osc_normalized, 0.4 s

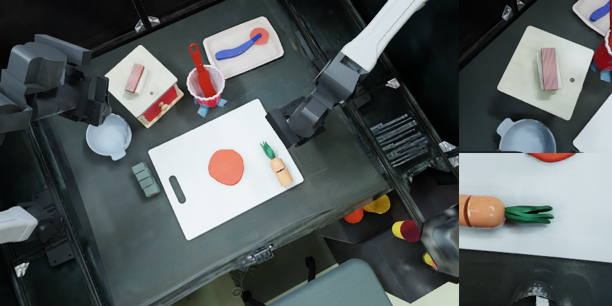R -75 -258 63, -2 30 -95, 100 8 0, 52. L 158 185 211, 37 -41 -83, -75 -67 0, 74. Camera -194 26 852, 18 -10 -98, -47 -88 0

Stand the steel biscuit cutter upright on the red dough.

[-0.002, 0.002, 0.001, 0.001, 0.001, 0.000, 0.70, 0.000, 0.000, 0.000, 0.000, 0.000, 0.000, -1.00]
